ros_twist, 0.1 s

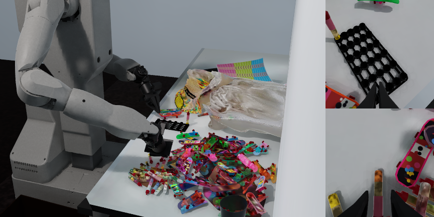R 515 -288 22, 2 64 -77, 100 -2 1, 29. L 387 29 58, 62 -46 -63, -60 -80 0, 4. Camera 975 -1714 903, -28 87 -41, 95 31 0

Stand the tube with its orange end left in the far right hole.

right_twist: {linear: {x: 0.000, y: -0.004, z: -0.028}, angular: {x: 0.00, y: 0.00, z: 0.00}}
right_gripper: {position: 0.029}
left_twist: {linear: {x: 0.000, y: 0.000, z: 0.000}, angular: {x: 0.00, y: 0.00, z: 0.00}}
left_gripper: {position: 0.003}
